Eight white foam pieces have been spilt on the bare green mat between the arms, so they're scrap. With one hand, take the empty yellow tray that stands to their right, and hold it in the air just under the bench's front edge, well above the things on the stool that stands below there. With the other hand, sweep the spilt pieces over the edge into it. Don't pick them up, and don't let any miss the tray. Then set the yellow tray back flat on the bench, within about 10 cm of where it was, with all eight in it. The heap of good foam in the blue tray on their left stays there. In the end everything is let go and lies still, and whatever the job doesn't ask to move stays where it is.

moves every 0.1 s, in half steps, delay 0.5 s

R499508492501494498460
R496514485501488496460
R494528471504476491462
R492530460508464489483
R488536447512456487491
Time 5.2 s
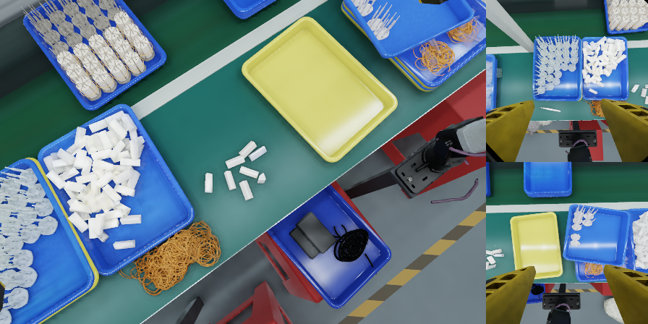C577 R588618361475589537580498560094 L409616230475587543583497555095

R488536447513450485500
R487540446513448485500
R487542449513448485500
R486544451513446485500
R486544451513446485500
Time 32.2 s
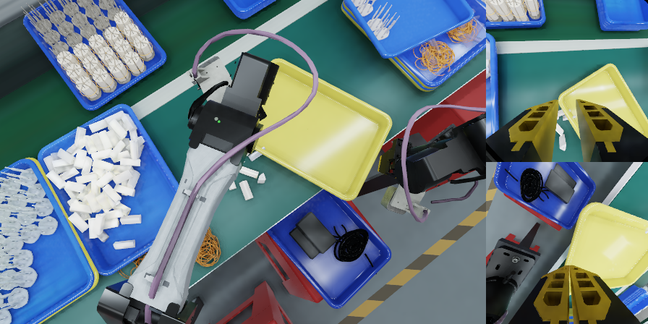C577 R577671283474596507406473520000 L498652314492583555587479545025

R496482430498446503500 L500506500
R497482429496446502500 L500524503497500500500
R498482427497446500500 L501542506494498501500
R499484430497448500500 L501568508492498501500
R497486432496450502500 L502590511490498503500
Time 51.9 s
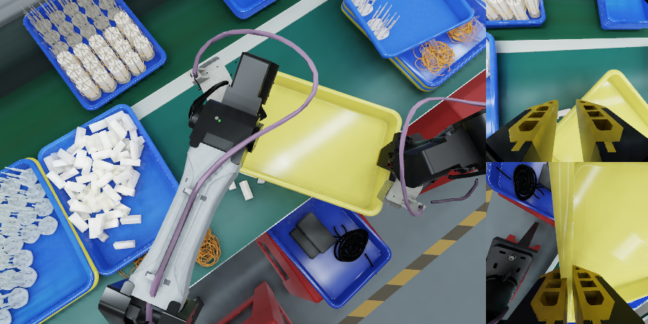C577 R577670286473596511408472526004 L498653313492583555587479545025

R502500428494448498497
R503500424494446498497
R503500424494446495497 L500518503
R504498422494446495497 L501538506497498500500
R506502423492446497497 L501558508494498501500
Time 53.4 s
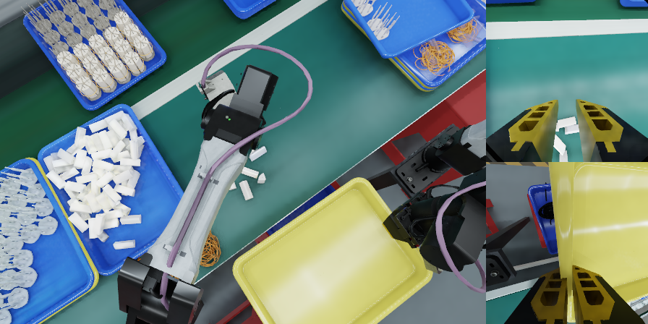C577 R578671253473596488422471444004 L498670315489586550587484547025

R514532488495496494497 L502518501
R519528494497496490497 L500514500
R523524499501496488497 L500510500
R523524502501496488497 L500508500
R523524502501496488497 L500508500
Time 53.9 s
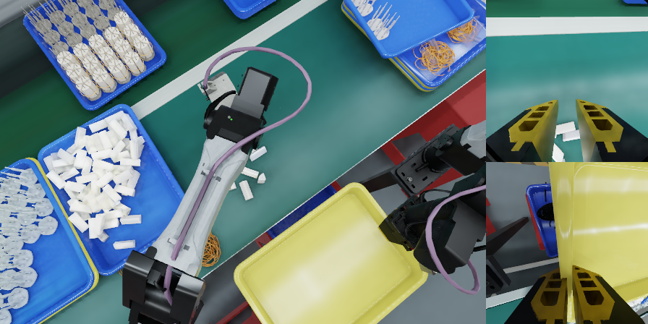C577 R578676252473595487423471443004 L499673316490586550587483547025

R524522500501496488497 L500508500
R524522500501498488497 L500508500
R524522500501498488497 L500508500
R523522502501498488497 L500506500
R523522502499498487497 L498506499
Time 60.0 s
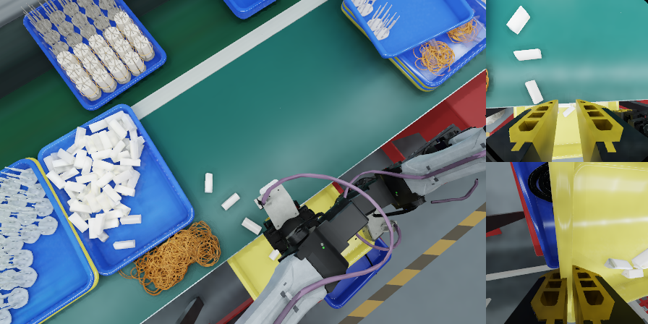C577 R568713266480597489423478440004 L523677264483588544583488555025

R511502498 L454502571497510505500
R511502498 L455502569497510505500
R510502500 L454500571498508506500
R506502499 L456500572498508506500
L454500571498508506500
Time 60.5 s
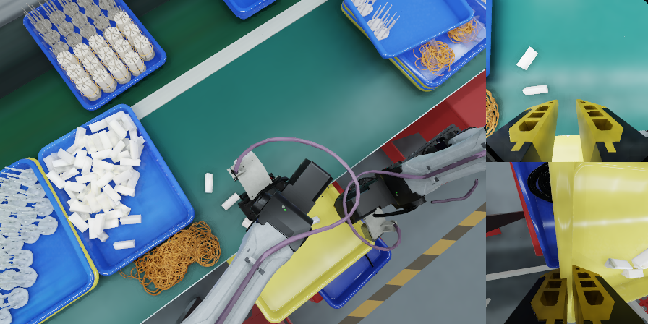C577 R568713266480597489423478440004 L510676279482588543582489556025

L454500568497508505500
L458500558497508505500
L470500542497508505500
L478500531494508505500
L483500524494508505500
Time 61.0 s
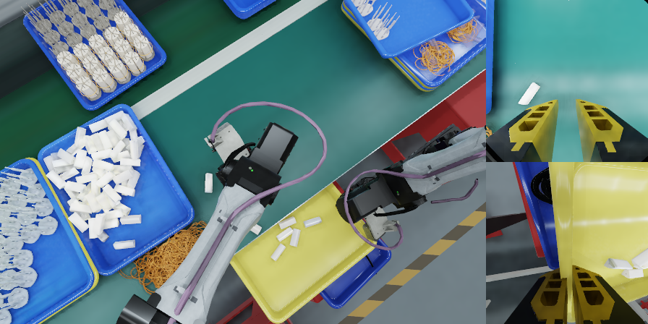C577 R569713266481598488423478440004 L499677293480589542582491556025

L484500523495506504500
L484500516495506504500
L486500512495504504500
L489500512495504504500
L491500513497504505500
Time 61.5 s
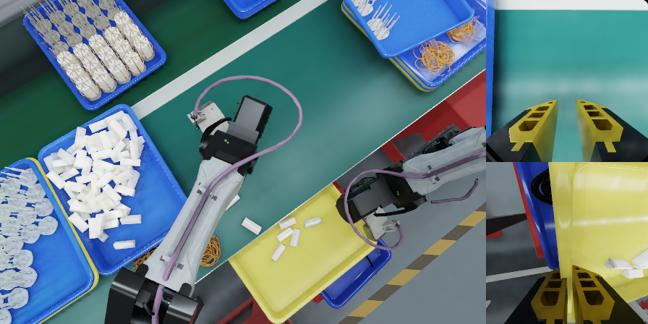C577 R569713266481598488423478441004 L492678303480588542582492556025

L489500512495504504500
L489500509495504504500
L489498509498504503500
L494498505498504503500
L497498505
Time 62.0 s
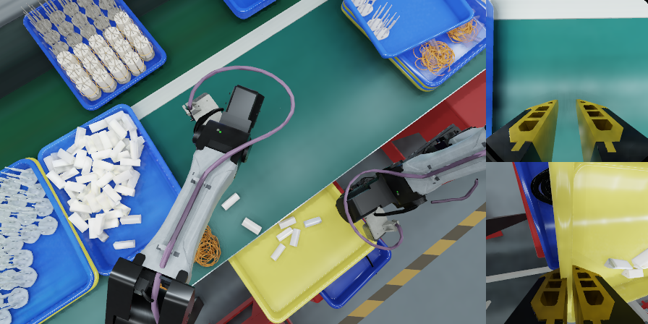C577 R569713266481598488422478441004 L489679307480589541583493556025

L499498504
hold
hold
hold
hold
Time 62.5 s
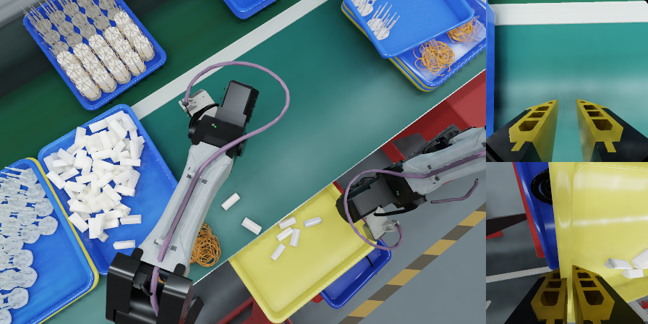C577 R569713266481598488422478441004 L487679308479589541583494556025

hold
hold
hold
hold
hold
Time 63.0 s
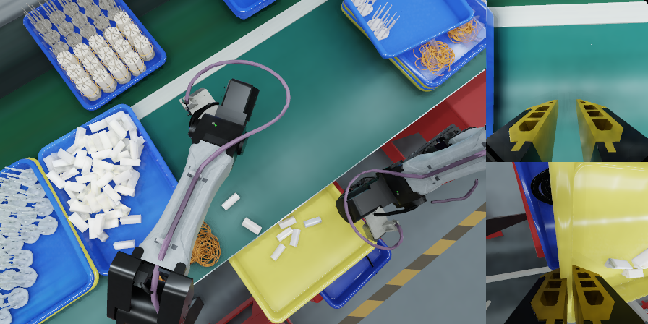C577 R569713266481598488422478441004 L487678309479589541584494555025

hold
L483500486
L468500472
L448498453
L440474450507500497500
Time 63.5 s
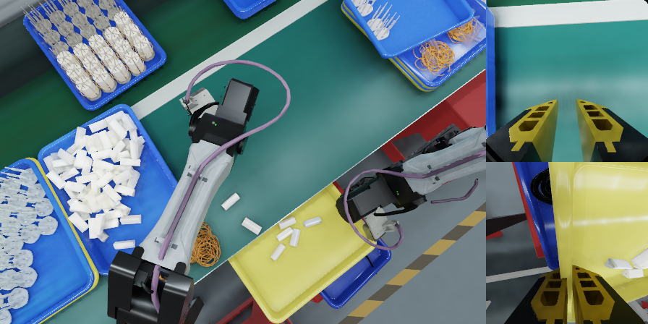C577 R569713266481597488422478441004 L487679309479589540584495554025

L450458464515502493500
L460460476519502494500
L478484486516504494500
L487504488513504495500
L501508491511504495500
L509502491512502494500
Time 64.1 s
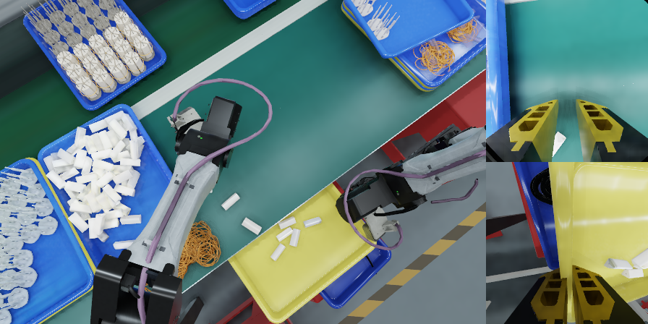C577 R569713266481597488422478441004 L477685299476591533583502555025

L517492497513502495500
L521498491511502495500
L531502478510500497500
L536506464508500496500
L555506441503500495500
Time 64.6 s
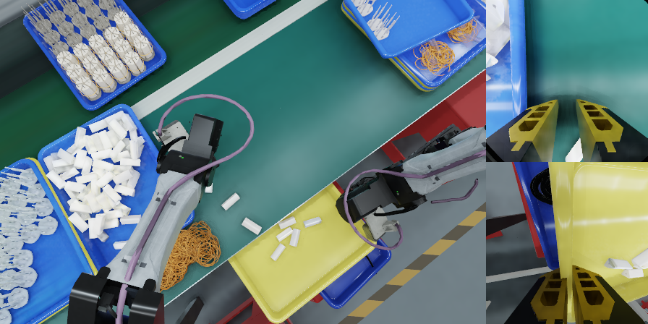C577 R569713266481597488422478441004 L472688294477591535584500555025

L569506424500502493500
L571506418497502493500
L570506413496500495500
L566506412495498494500
L565506406495496494500
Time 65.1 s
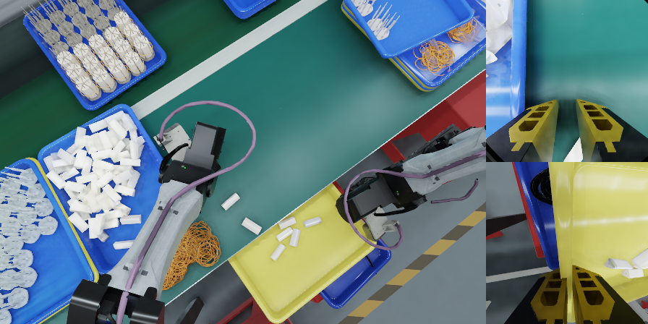C577 R569713266481597488422478441004 L473688293476588541583497556025

L563506402493496493500
L561506398493496493500
L557506400492494494500
L555506399492494494500
L553506398492494497500
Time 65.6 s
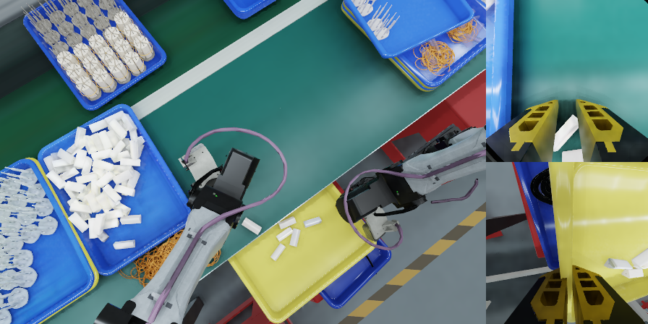C577 R569713266481597488422478441004 L486688282476587544585496553025

L549506397492494497500
L547506396492494497500
L545506397490492497500
L543504398491492499500
L542500397490492497500
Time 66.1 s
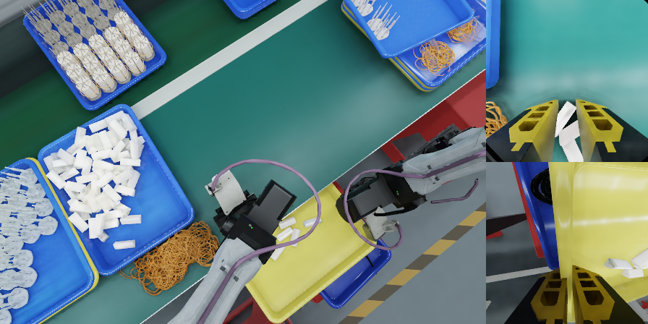C577 R569713266481597488422478441004 L500688268479587545585494552025

L542496400490492497500
L528464419491492496500
L515430442494492498500
L487400473498492499500
L463380493502494497500
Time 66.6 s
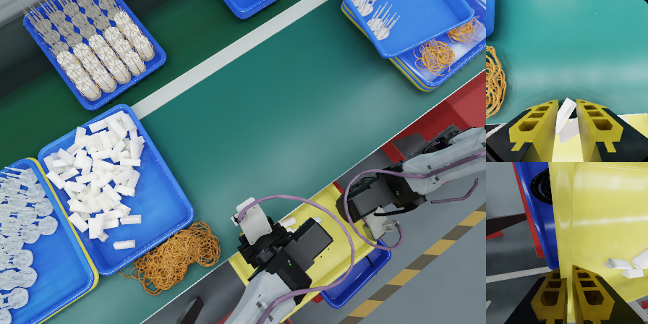C577 R569713266481598488422478441004 L512688254479586546585494552025

L437390499502498497500
L418408505502500497500
L400422509504504498500
L385430509504508498500
L384432508504512498500
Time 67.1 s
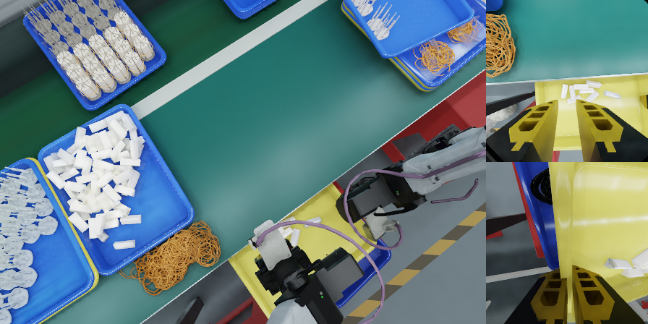C577 R569713266481598488422478441004 L519678244481588543585493552025

L391430511505514496500
L420446504502516497500
L442466498500516500500
L464484492497514500500
L471490489497512500500
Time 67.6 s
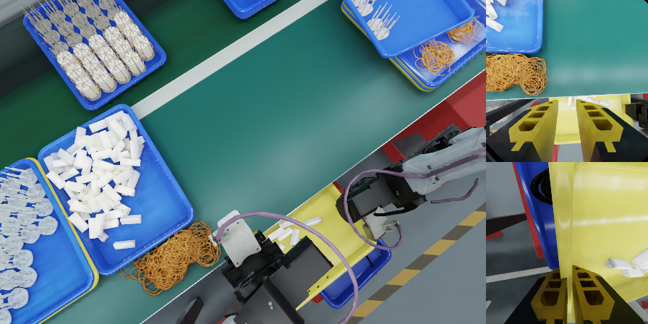C577 R569713266481598488422478441004 L503663248484587547583486555025

L479492488498508499500
L486492485500506497500
L492496484
L493498485
L493498485
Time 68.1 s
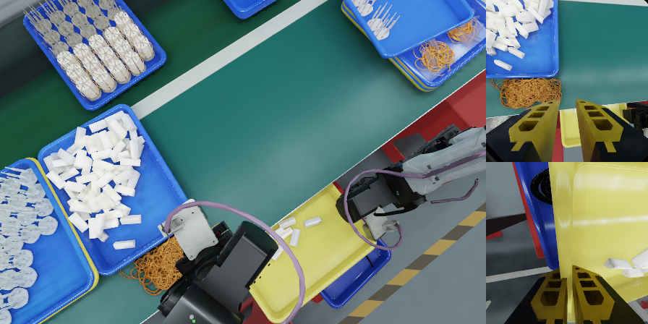C577 R569713266481598488422478441004 L489653252487586549584483551025

L493498485
L493498485
L493498485
L493498485
L495498489
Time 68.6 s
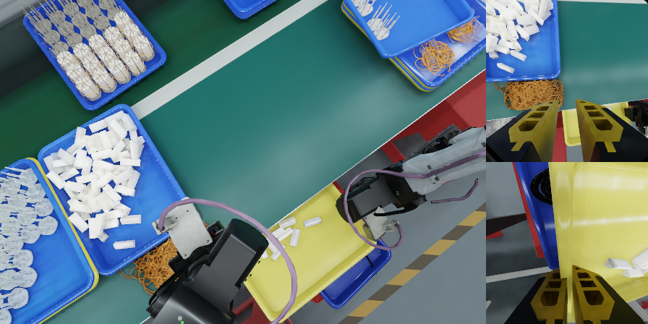C577 R569713266481598488422478441004 L487652252489587549586484549025

L499498494
hold
hold
hold
R512500484
R523500468
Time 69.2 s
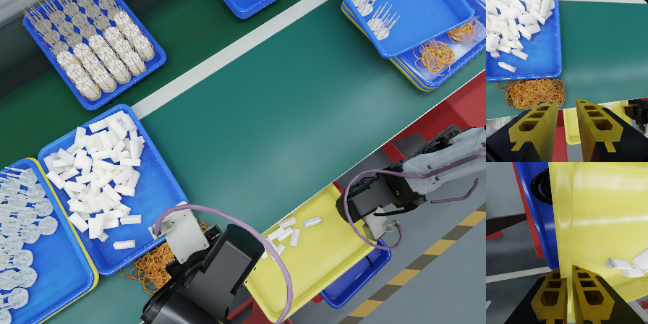C577 R569713266481598488422478441004 L487652251490586549586483549025

R539502449
R547502438499500502497
R547494438499504504497
R542486439499510504497
R525452459501512506497
R507416476501514506497
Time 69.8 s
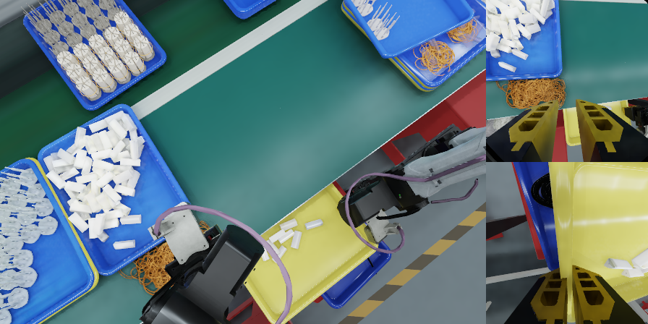C577 R572713262482598487423478440004 L487652250490587549586483549025

R491384489500514507497
R486374495501510508497
R498380506508504503497
R510390520514502498497
R516390526515502496497
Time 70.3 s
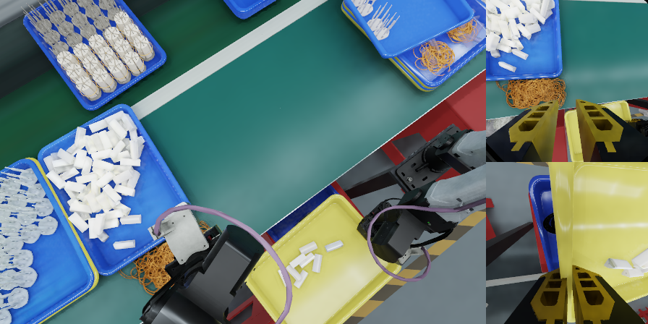C577 R582709251484598486424479438004 L486652250490587549586483549025

R513386527514502498497
R510400541513516499497
R504418557512530501497
R501454577512544501497
R499476588512552501497
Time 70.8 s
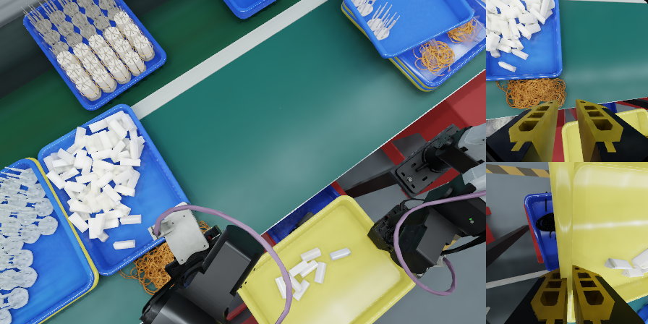C577 R579686248480596482423474442004 L486652250490587549586483549025

R493486589510556503497
R493494586509556504497
R495500585510556503497
R495502585510556503497
R494502584509556504497
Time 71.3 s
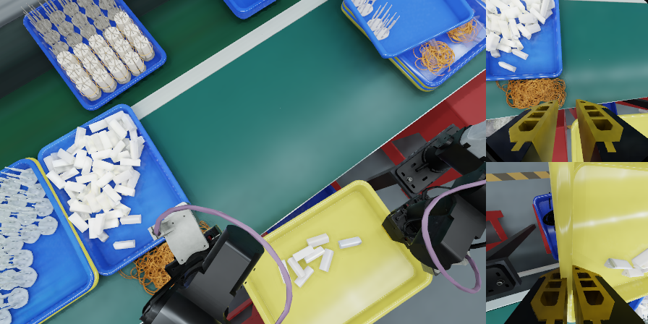C577 R579673255480597488414477455004 L486652250490587549586483549025

R494500584511556505497
R494500584511554505497
R494500584512554504497
R495500585512554504497
R497500584513552502497
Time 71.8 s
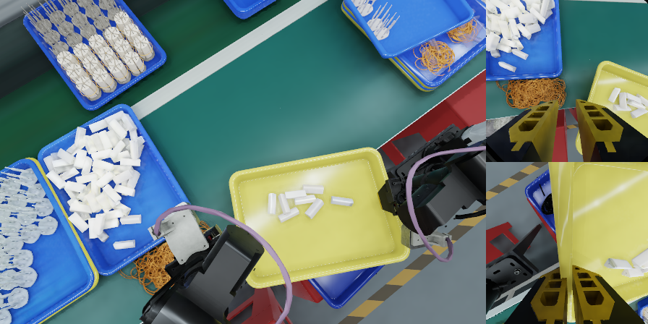C577 R577673269479598496403479488004 L486652250490587549586483549025

R499500583513552502497
R499500583513552502497
R501500584513552502497
R501500584514550500497
R498500582514548500497
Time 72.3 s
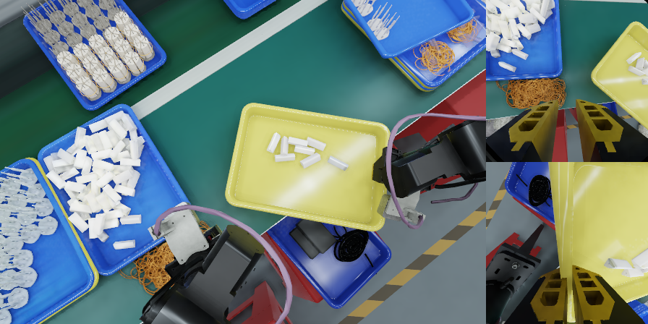C577 R575674283480598504405479523004 L486652250490587549586483549025

R497502579516548499497
R496514571514542500497
R496522564514538500497
R496518546513524502497
R497524532513514502497
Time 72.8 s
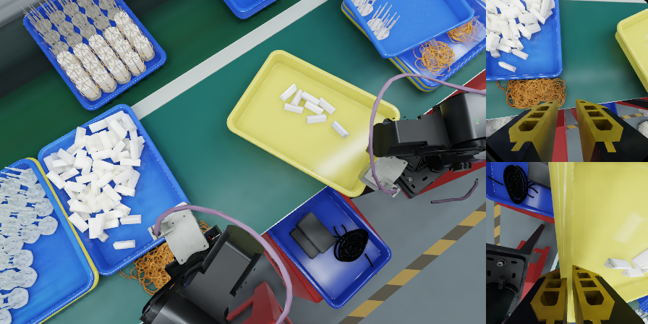C577 R575675296483598511417480552004 L486652250490587549586483549025

R496524522513506502497
R498528520513504502497
R499520522514504500497
R498514520513504502497
R499514519512502501497
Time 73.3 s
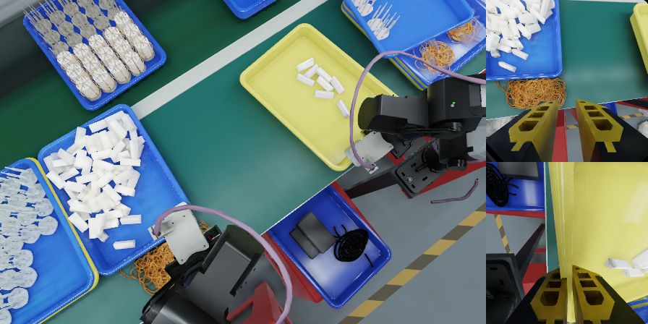C577 R575679306488598515431481570004 L486652250490587549586483549025

R502516518513502499497
R506516516511502498497
R507516515510502497497
R508518513510502497497
R509514511508502496497
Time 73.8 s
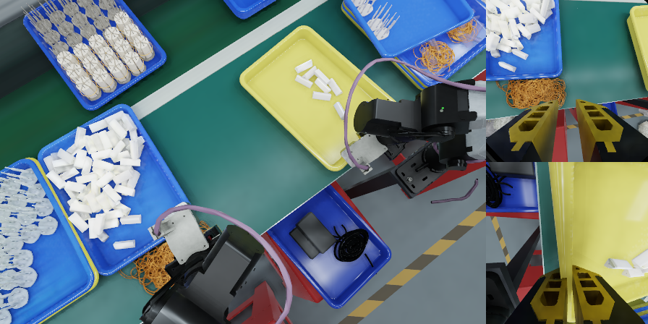C577 R574685306486598516432479570004 L486652250490587549586483549025

R510510510508502496497
R512508511506502495497
R512508511506502495497
R512508511506502495497
R512508511506502495498
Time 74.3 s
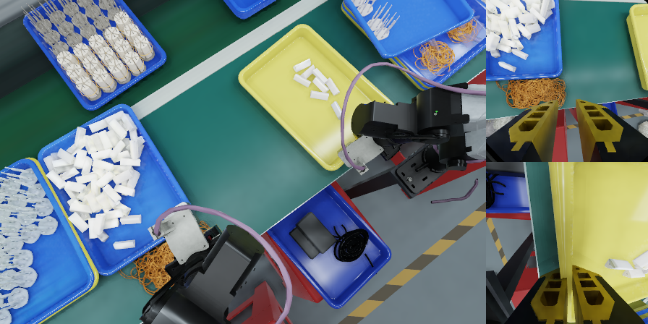C577 R573687307485597518433477570004 L486652250490587549586483549025

R512508511506502495498
R510508510508502496498
R511506508506502495497
R513506509506502495497
R511506508506502495497
R513506509506502495497
R511504508506502495497
R511504508506502495497
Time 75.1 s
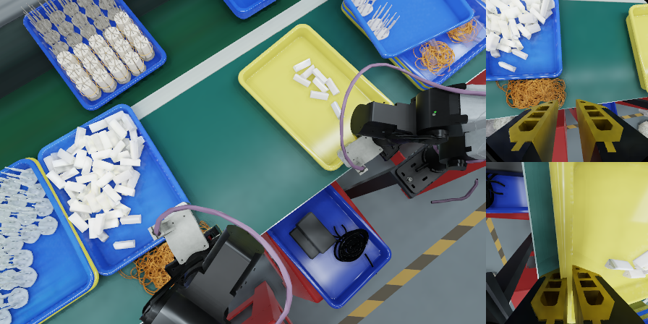C577 R573687307485597518433477570004 L487652250490587549586483549025

R513504509506502495538
R513504509506502495538
R515504506505502494525
R519504501503500492500
R523506499501500491500
R523506499500500490500
R522504496500500490500
R521502498500500490500
